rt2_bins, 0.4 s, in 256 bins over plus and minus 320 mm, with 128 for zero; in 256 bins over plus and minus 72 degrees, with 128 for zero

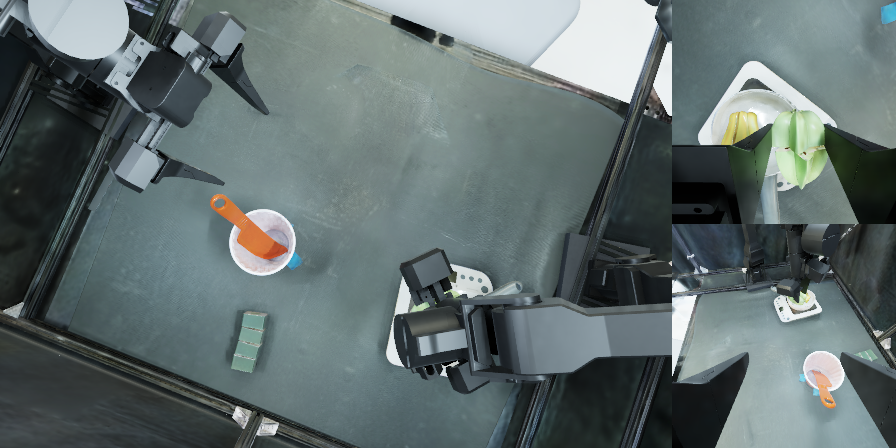R 58 -119 311, 12 76 -63, 98 -17 -2, 86. L 162 186 112, 12 -15 -98, -70 -71 2, 43. Camera 136 25 774, -8 -3 -100, -37 93 0

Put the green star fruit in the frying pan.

0 128 128 128 128 128 128 0 131 131 127 129 127 132 140
